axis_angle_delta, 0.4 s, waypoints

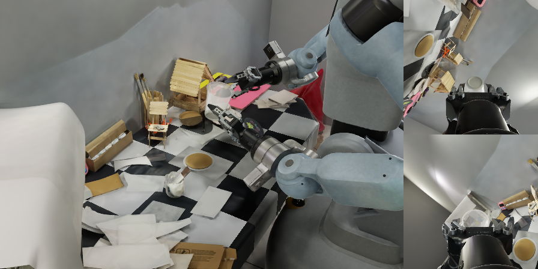R 350 118 225, 45 89 -3, 57 -31 -77, 88. L 333 177 189, 92 -37 10, 12 53 84, 51. Camera -124 1007 713, 43 -73 -53, -86 -51 0

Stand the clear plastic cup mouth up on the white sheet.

right position: 0.0 0.3 0.0; gripper: 8.0
left position: 0.0 0.0 0.0; rotation: 0.84 0.09 -0.53 0.1; gripper: 5.0
